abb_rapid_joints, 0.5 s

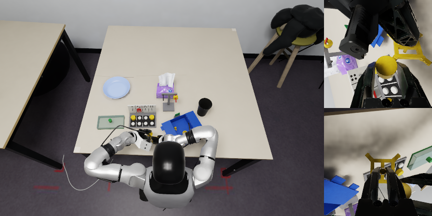R joints -98 -34 89 -31 -16 22 51, 211 73 96, 26 48 -84, -6 87 48, 10. L joints -66 103 -70 -37 -14 -6 -27, 247 102 123, 43 -60 -67, -63 34 -70, 29. Camera -117 40 1077, 48 0 -87, 2 -100 1
T_ROB_R: MoveAbsJ [-98.3,-34.5,88.8,-31.4,-15.8,22.1,50.8], vmax, fine, tool0;
T_ROB_R: g_MoveTo 9.6;
T_ROB_L: MoveAbsJ [-66.4,103.2,-69.6,-36.8,-13.9,-5.5,-26.6], vmax, fine, tool0;
T_ROB_L: g_MoveTo 29.4;

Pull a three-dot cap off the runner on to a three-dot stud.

T_ROB_R: MoveAbsJ [-97.0,-33.7,90.9,-31.6,-14.6,20.3,52.9], vmax, fine, tool0;
T_ROB_R: g_MoveTo 0.0;
T_ROB_L: MoveAbsJ [-67.1,103.8,-68.1,-35.9,-13.5,-4.4,-24.2], vmax, fine, tool0;
T_ROB_L: g_MoveTo 0.0;
